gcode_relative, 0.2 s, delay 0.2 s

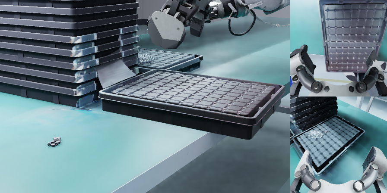R 260 -342 123, 93 26 -24, 27 -96 2, 121. L 278 93 127, 31 -15 -94, -44 -90 0, 120. Camera 288 767 233, 6 -96 -29, -100 -7 0

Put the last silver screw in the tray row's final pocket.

M2
